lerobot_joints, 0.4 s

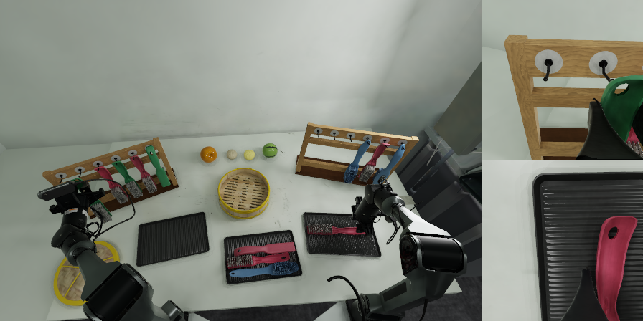R joints -10 96 -54 -6 54 90, 272 -363 65, -2 -7 -100, -99 11 2, 46. L joints 51 87 -59 77 -30 -68, 370 580 278, 90 35 -27, 37 -93 -1, 28. Camera -71 74 926, 62 -2 -79, -6 -100 -2
{"right_j1.pos": -9.9, "right_j2.pos": 95.7, "right_j3.pos": -54.3, "right_j4.pos": -5.7, "right_j5.pos": 54.0, "right_j6.pos": 89.8, "right_grip.pos": 46, "left_j1.pos": 51.5, "left_j2.pos": 87.2, "left_j3.pos": -58.9, "left_j4.pos": 76.7, "left_j5.pos": -29.8, "left_j6.pos": -67.8, "left_grip.pos": 28}

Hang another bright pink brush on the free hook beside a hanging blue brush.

{"right_j1.pos": -9.9, "right_j2.pos": 95.6, "right_j3.pos": -54.3, "right_j4.pos": -5.7, "right_j5.pos": 54.0, "right_j6.pos": 89.8, "right_grip.pos": 47, "left_j1.pos": 50.1, "left_j2.pos": 89.8, "left_j3.pos": -60.7, "left_j4.pos": 75.6, "left_j5.pos": -28.7, "left_j6.pos": -66.5, "left_grip.pos": 12}
